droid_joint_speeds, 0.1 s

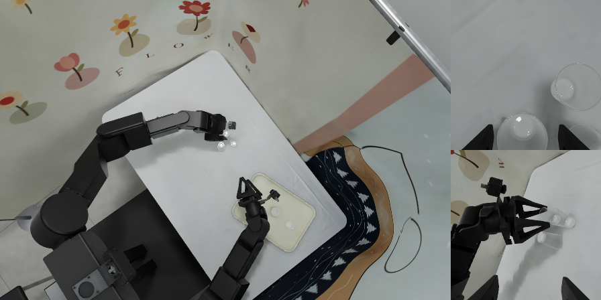R joints -28 14 28 -80 -88 0 51, 509 -3 132, 33 91 -24, 31 -35 -89, 48. L joints 42 -30 -41 64 45 -23 -54, 569 207 38, 41 -36 -84, -65 -76 1, 50. Camera 389 -47 1421, 10 14 -99, 81 -59 0

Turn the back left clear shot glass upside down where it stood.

[0.00, 0.00, 0.00, 0.00, 0.00, 0.00, 0.00, 0.50, 0.01, 0.02, -0.01, -0.04, 0.02, -0.01, -0.03, 0.55]
